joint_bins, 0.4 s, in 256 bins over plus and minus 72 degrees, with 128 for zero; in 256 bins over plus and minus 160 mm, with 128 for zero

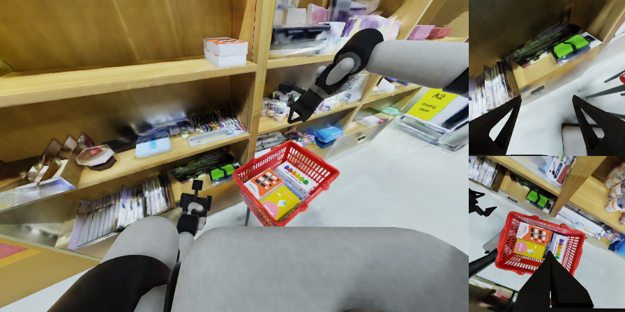R joints -74 55 -56 -107 59 64 -24, 528 -148 -143, 31 27 -91, 78 -62 8, 0. L joints 45 20 4 -136 -4 39 1, 400 247 -494, 75 13 -64, 0 -98 -20, 89. Torso joints 571. Base. Camera 66 60 138, 70 1 -72, 1 -100 0

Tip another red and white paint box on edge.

135 130 127 136 125 123 122 0 128 128 128 128 128 128 128 253 128 128 128 128
